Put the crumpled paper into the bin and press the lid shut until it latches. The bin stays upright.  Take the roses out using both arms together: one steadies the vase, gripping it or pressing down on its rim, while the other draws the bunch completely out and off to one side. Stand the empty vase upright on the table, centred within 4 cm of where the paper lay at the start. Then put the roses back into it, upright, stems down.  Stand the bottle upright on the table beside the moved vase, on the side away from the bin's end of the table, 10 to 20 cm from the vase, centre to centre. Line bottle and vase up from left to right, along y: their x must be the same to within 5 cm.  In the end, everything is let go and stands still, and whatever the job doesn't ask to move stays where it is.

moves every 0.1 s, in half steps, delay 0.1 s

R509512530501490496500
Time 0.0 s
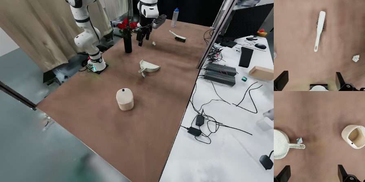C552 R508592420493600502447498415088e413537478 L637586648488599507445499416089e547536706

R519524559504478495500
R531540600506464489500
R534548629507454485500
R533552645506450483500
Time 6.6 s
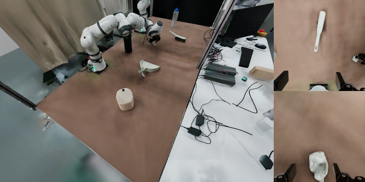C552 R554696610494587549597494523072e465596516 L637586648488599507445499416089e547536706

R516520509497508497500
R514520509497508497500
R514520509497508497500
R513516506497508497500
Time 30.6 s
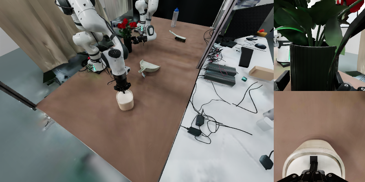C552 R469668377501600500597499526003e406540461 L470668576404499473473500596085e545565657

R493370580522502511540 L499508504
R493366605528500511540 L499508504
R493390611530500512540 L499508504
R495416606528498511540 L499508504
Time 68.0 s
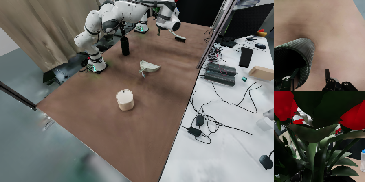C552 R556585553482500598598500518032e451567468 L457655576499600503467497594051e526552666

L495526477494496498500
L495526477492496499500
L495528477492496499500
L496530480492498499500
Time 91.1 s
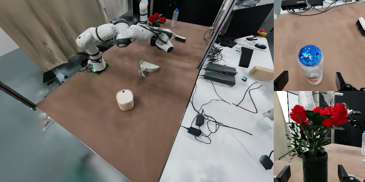C552 R563648578482499598598498518088e468602482 L641637763548571448427500432089e522533736

R492500499
R491502501
R491502501
R491502501 L521520494
R494502500 L542542488
R496500499 L539542490
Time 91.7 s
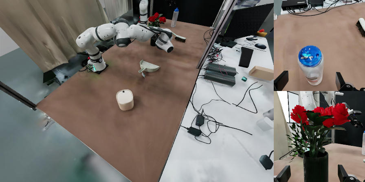C552 R562648578482499598598499518088e468601481 L643637761549570448427500431089e525533736

L544558487
L545562485
L535550490
L532550487
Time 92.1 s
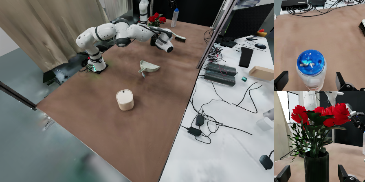C552 R562648578482499598598500518088e468601481 L649644758549570448427499431089e533533734

L529546488
L528542486
L522536490
L520532492
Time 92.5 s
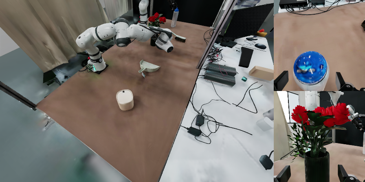C552 R562648578482500598598500518088e468600481 L652649755548570448427499431089e540534732

L519528493
L517526493
L515524492
L515524492
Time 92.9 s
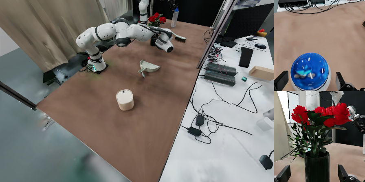C552 R562648578482500598598500518088e468600481 L654652753548570448427499431089e544534730

L515524492
L514522494
L511518497
L508514501
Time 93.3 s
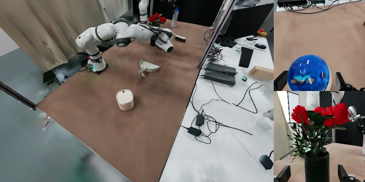C552 R562648578482500598598500518088e468600481 L655654752548570448427499431089e547535729

L506510502
L504508501
L504508501
L502506501
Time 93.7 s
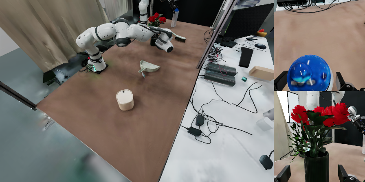C552 R562648578482500598598500518088e468600481 L656655752548571448427499432089e548535729

L502506501
L502506501
L502506501
L502506501
L502506501
L502504501
L502504501
hold
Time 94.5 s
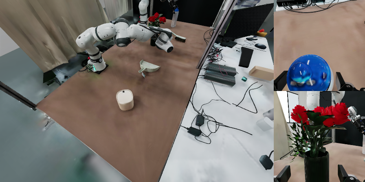C552 R562648578482500598598500518088e468600481 L656655752548571448427500432089e548535729

hold
L500502500500500500460
L500502500500500500460
L500502500500500500460
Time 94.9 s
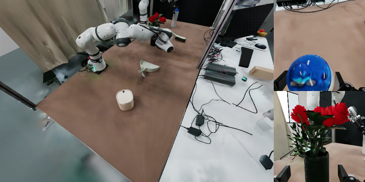C552 R562648578482500598598500518088e468600481 L656655752548571448427500432078e548535729

L499500502500500500460
L499502502500500500460
L499502502500500500460
L499502502500500500460
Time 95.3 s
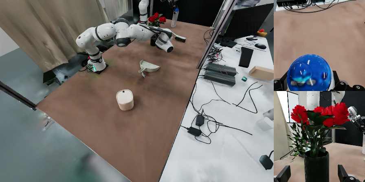C552 R562648578482500598598500518088e468600481 L656655752548571448427500432076e548535729

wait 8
L498470499500508500490
L498438499500516500490
L492394487500530500490
L483356474496538501490
L465344447493542502490
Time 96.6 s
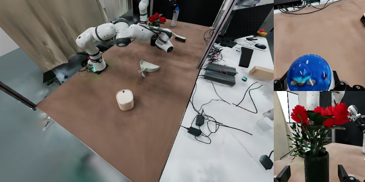C552 R562648578482500598598500518088e468600481 L657647751541572444419502442076e545535730

L446346426493544502490
L435382414495538503490
L431414408496532505490
L428438405496528505490
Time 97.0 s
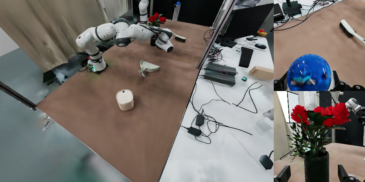C552 R562648578482500598598500518088e468600481 L652629742529571436408503461076e535533732

L438462425496520505490
L434472424496518505490
L431476421496518507490
L425476408496520507490
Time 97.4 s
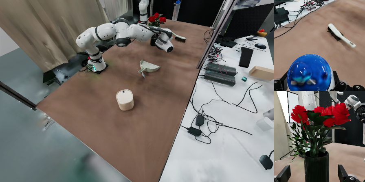C552 R562648578482500598598500518088e468600481 L647626732522571433404503472076e528533733

L434476424496516505490
L432476423498516506490
L427476422498518506490
L421476413498522506490
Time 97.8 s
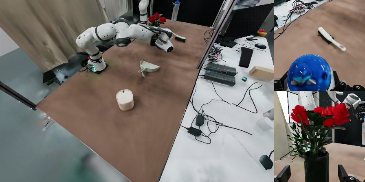C552 R562648578482500598598500518088e468600481 L641624721515571431402503482076e523533734

L432480430498516506490
L430482429498516506490
L425482425500518506490
L418482417500522506490
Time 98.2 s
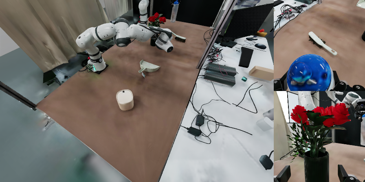C552 R562648578482500598598500518088e468600481 L634622711508571430400503492076e518533735

L429484433500516506490
L427486432500516506490
L423488433500518506490
L415488424500522506490
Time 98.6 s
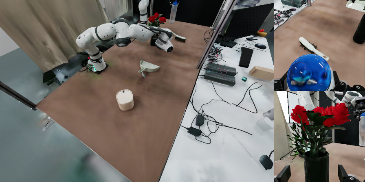C552 R562648578482500598598500518088e468600481 L628621701500570429400502502076e514533735

L427490439501516504490
L425490438501516504490
L420492436503518505490
L412492427503522505490
